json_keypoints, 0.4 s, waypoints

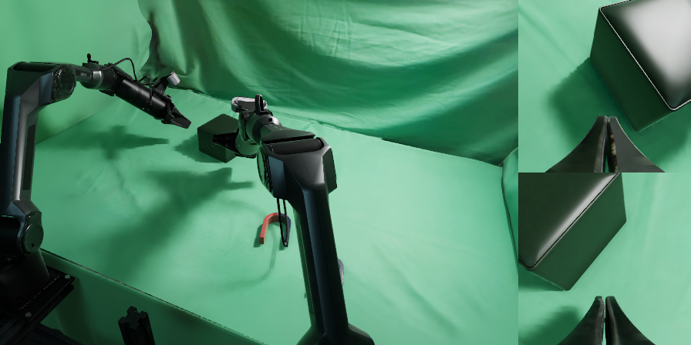R 481 88 59, 53 41 -74, 44 -88 -17, 0. L 523 286 67, 47 -60 -65, -66 -73 20, 0. Camera -304 -330 655, 72 35 -60, 44 -90 1
{"right": {"points": [417.5, 38.5, 147.6, 477.1, 96.8, 60.7, 485.9, 79.2, 57.2]}, "left": {"points": [466.8, 358.2, 144.8, 516.3, 278.6, 69.2, 529.4, 293.1, 65.1]}}

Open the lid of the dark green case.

{"right": {"points": [416.6, 41.0, 151.4, 478.3, 100.3, 66.7, 487.2, 82.7, 63.2]}, "left": {"points": [467.1, 358.8, 145.7, 516.3, 279.4, 69.8, 529.5, 293.9, 65.8]}}
